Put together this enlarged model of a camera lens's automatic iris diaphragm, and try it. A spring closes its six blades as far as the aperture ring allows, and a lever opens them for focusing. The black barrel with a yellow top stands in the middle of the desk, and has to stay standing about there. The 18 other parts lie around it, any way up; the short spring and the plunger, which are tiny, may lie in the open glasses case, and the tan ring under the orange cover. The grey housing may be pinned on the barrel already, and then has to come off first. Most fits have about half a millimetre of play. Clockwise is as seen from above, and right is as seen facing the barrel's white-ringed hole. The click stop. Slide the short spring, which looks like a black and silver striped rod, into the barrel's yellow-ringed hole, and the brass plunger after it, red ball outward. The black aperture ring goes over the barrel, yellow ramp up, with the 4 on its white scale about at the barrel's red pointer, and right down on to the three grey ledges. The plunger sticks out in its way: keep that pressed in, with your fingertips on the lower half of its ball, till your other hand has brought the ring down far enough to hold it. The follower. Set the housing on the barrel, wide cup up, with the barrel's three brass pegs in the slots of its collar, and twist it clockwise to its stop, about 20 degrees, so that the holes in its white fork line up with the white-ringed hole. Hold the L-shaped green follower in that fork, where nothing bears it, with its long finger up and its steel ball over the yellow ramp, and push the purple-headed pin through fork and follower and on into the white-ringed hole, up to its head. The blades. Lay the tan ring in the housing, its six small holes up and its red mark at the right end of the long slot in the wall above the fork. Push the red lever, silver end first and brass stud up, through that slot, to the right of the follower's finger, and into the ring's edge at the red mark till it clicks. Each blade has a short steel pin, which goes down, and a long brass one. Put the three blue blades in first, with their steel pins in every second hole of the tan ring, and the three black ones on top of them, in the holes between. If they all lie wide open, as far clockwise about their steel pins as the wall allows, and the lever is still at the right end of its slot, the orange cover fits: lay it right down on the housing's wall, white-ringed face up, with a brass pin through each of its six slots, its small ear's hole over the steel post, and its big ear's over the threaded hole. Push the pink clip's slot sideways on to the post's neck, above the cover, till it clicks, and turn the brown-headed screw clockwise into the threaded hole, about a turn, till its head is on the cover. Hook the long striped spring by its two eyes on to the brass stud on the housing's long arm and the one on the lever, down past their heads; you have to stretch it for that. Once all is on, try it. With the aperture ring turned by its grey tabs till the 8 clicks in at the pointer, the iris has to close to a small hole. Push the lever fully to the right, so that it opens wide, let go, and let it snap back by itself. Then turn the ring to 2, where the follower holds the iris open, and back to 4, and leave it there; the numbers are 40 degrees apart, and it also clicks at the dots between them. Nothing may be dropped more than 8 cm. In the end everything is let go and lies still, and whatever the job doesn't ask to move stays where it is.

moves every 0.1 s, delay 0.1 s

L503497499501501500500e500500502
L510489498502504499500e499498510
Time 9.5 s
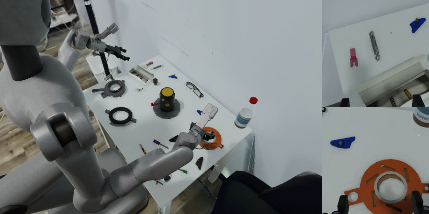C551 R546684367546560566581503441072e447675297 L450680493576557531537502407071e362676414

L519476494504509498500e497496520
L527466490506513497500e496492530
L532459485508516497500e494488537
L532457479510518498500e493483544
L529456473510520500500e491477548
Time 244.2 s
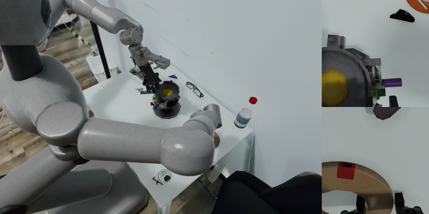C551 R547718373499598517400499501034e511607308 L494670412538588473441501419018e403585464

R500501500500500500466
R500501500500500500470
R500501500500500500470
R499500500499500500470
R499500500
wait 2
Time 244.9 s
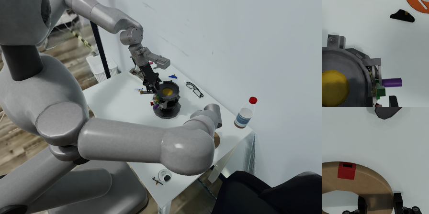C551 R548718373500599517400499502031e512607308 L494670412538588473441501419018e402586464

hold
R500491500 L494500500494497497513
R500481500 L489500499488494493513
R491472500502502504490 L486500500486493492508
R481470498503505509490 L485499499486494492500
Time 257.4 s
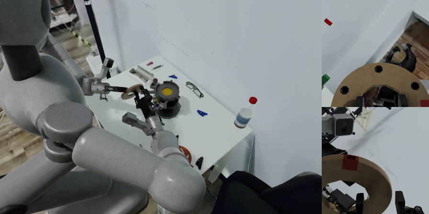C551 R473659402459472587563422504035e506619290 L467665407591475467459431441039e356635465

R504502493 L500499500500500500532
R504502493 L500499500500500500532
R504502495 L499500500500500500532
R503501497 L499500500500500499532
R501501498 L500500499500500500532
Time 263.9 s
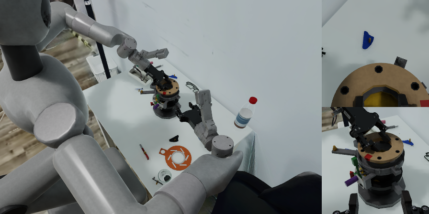C551 R521653374468531590594501533049e489604261 L509675425573565477470499405039e391611471

L499502500500500500532
L499502500500500500532
L499503500500500500532
L499503500500500501532
L498503500500500501532
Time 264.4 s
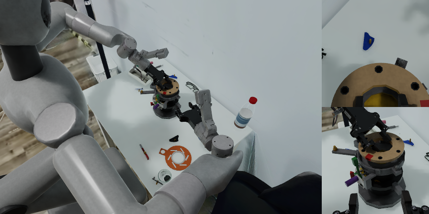C551 R520653374468531590594501533049e489604261 L509675424573564477470499405039e391611471

L499502500500500500532
L500502500500500500532
L499502500501500501532
L499502500501500501532
L499501499500501500532
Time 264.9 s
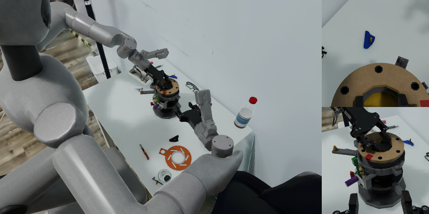C551 R520653374468531590594501533049e489604261 L509676425573565477471500404039e391611471

L499502498500501500532
L499502499500500500532
L499503500500500501532
L499503500500500501532
L499505500500500500532
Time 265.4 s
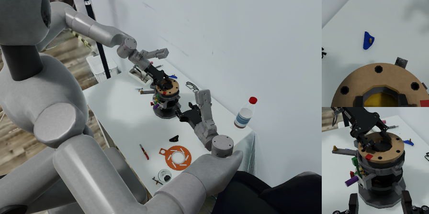C551 R520653374468531590594501533049e489604261 L509675425573564477470500405039e391611471

L499507499500501500532
L498508499500501501532
L498508499500500500532
L498509499500500500532
L497509499500501501532
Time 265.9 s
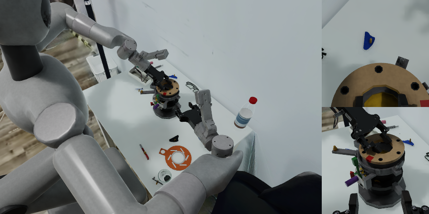C551 R520653374468531590594501533049e489604261 L509677425574564477470500405039e391612471

L498505499500501501532
L499504499500500500532
L499504499500500500532
L499504499500500501532
L499503499500501501532
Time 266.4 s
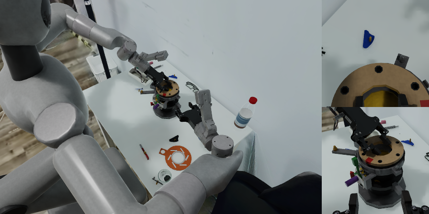C551 R520653374468531590594501533049e489604261 L509678425574564477470500405039e391613471

L499502499500501501532
L499502500500500500532
L499502500500500500532
L498503499500500501532
L498503500500500501532
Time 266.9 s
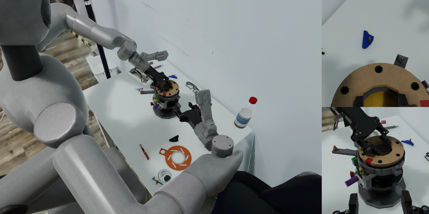C551 R520653374468531590594501533049e489604261 L509678424573564476469500405039e391613471

L499503500500500500532
L499502499500500500532
L498503500500500501532
L498503500500500501532
L499502500500500501532
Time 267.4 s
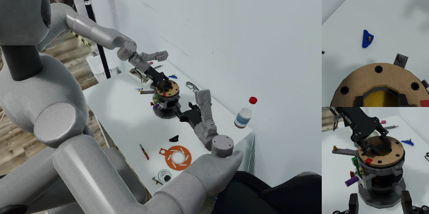C551 R520653374468531590594501533049e489604261 L509678424573564477470500405039e391613471

L499502500500500500532
L499503500500501500532
L498505500500501501532
L498508500500500501532
L498509500500500501532
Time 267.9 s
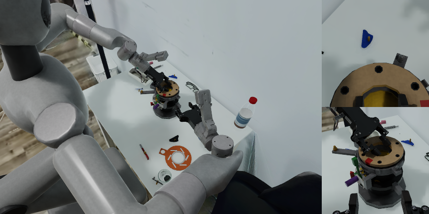C551 R520653374468531590594501533049e489604261 L509679424573564476469500405039e391613471

L498510500500500501532
L499509499500500500532
L498510500500500501532
L498509500500500501532
L498508500500500501532
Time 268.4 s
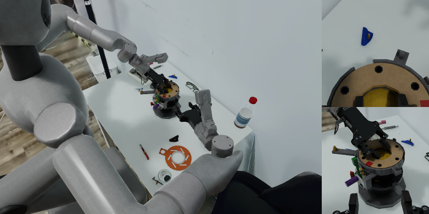C551 R520653374468531590594501533049e489604261 L508681424573564476469500405039e391614470

L498507500500500501532
L498505500500500501532
L498504500500500501532
L499504500500500501532
L499504500500500501532
L498504500500501501532
L498504500500501500532
L498504500501500500532
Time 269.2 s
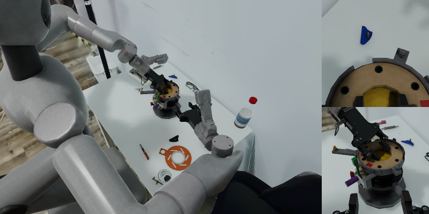C551 R520653374468531590594501533049e489604261 L509682424573564476469499405039e391614470

L498504500500500501532
L498503500500500501532
L499503500500500501532
L499503500500500501532
L498503500500500501532
L498502500500500501532
L499502500500500500532
L499503500501500500532
L499503500500500501532
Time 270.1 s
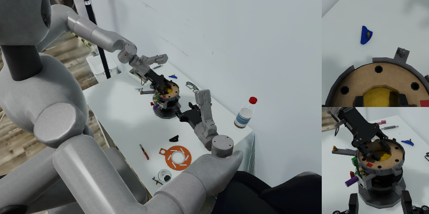C551 R520653374468531590594501533049e489604261 L508683424573564476469499405039e391615470

L498503500500500501532
L498502500500500501532
L499502500500500500532
L499502500500500500492
L498502500500500501492
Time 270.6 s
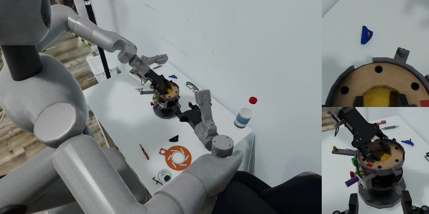C551 R520653374468531590594501533049e489604261 L508683424573564476470499405039e391615470

L498502500500501501493
hold
L500502501
L499502501
L500500500
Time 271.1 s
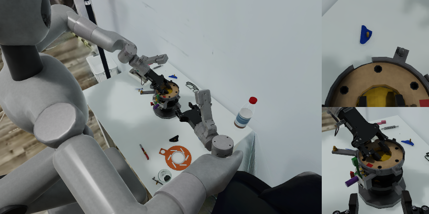C551 R520653374468531590594501533049e489604261 L508683424573564476469499405032e391614470

hold
hold
hold
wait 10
R492512495494499497475 L500492501
R483524489489498495475 L500484501
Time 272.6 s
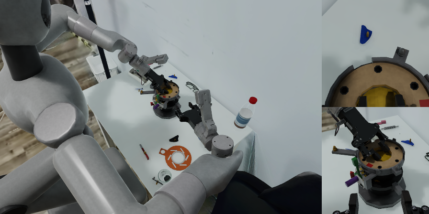C551 R520654373468533589594501534045e488604260 L508682424572564476469499405032e391614470

R485519489491499495484 L501481500
R485520489490499495500 L494479505499501497519
R483523488488498494500 L486478510498502495519
R485519489490498495500 L486480512499501495512
R486519490491499496500 L481485513498503495500
